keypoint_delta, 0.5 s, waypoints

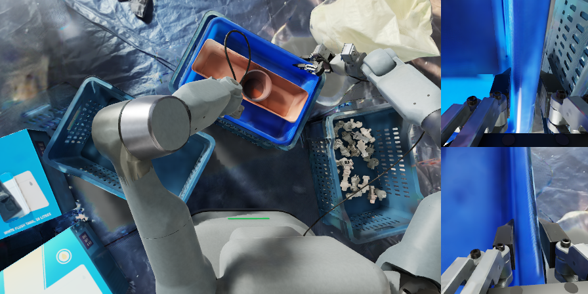R 398 1016 332, -59 76 25, 41 2 91, 24. L 16 1010 168, -24 96 10, -42 -1 -91, 23. Camera 1253, 11 99 1, 99 -11 0

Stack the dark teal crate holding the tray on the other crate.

R501288506509497526489495483 L499291505509499524490498482
